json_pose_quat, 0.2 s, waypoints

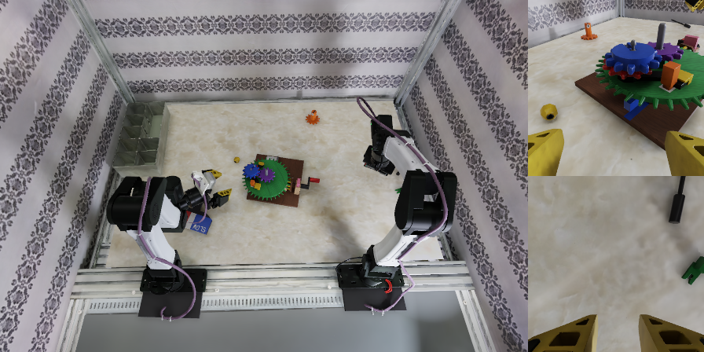R 344 -378 93, 21 -28 -94, -57 -81 11, 25. L 300 156 86, 53 -83 -18, -85 -53 -3, 65. Camera -177 22 957, 50 0 -87, -2 -100 -1
{"right": {"position": [0.344, -0.378, 0.093], "rotation": [0.104, 0.941, -0.287, 0.145], "gripper": 0.025}, "left": {"position": [0.300, 0.156, 0.086], "rotation": [0.300, 0.667, -0.379, 0.567], "gripper": 0.065}}

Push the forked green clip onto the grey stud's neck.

{"right": {"position": [0.336, -0.414, 0.079], "rotation": [0.135, 0.885, -0.407, 0.179], "gripper": 0.024}, "left": {"rotation": [0.301, 0.668, -0.379, 0.566]}}
